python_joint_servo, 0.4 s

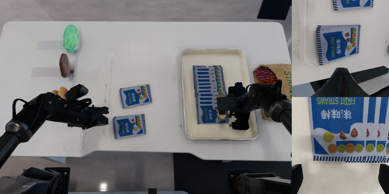R joints 2 85 -39 4 41 -91, 244 -284 46, 11 6 -99, 99 1 11, 91. L joints -14 71 -33 -43 51 4, 184 143 113, 8 -55 -83, 13 -82 56, 0. Camera -25 -1 857, 36 2 -93, 1 -100 -1
right.servo_j([0.037, 1.489, -0.674, 0.068, 0.717, -1.594])
right.gripper.move(0.091)
left.servo_j([-0.247, 1.240, -0.580, -0.743, 0.885, 0.066])
left.gripper.move(0.000)

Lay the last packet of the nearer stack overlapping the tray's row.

right.servo_j([0.045, 1.377, -0.836, 0.046, 0.999, -1.556])
